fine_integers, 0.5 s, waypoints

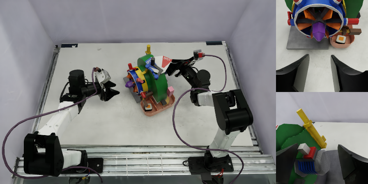R 454 -129 212, 79 58 19, 59 -65 -48, 80. L 320 140 189, 42 -87 -27, -90 -44 0, 43. Camera -165 18 971, 51 2 -86, -1 -100 -2
45411,-12945,21250,-15934,-981,-16337,7993,31975,14014,18872,17713,-11100,13502,4256

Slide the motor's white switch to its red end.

45861,-13335,20527,-16110,-764,-16341,8006,31913,13959,18897,17666,-11049,13498,4304
